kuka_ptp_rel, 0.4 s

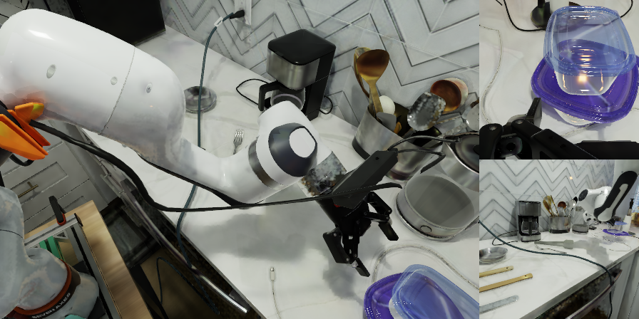R joints -10 14 -17 -113 -76 135 -66, 568 -426 130, 10 -86 -51, -99 -10 -2, 95. Camera 237 -420 654, 38 51 -77, 80 -60 0

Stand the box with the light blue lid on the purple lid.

PTP_REL {A1 0.11, A2 0.00, A3 0.02, A4 -0.05, A5 -0.33, A6 -0.19, A7 0.27}
